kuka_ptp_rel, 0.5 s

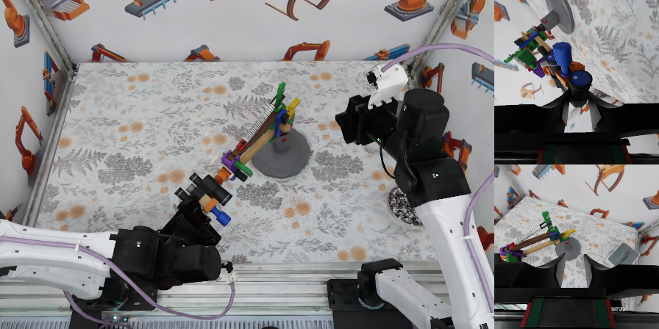R joints 11 53 65 -30 -12 -2, 298 -219 333, 88 36 -30, 38 -93 -1, 40. L joints -92 59 45 -50 -53 59, 145 113 197, 77 -29 -57, -32 60 -74, 38. Camera -177 -3 948, 50 -1 -87, 0 -100 1

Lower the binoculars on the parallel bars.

R: GRIP(40.1)
L: PTP_REL {A1 0.22, A2 0.40, A3 0.14, A4 0.47, A5 -0.44, A6 -0.48}
L: GRIP(60.1)
